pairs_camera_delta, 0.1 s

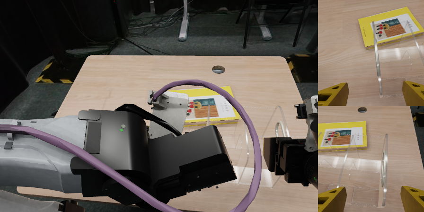R 241 66 404, 8 -22 97, 99 -4 -9, 58. L 20 61 443, 17 -19 97, 98 14 -15, 58. Camera 554, -8 -66 -74

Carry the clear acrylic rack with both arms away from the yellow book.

R: position x=+14 y=-5 z=-4 rotation rx=+4.0 ry=+3.7 rz=+5.1 grip=-1 | L: position x=+2 y=-9 z=-4 rotation rx=+3.9 ry=+0.3 rz=-4.8 grip=-1
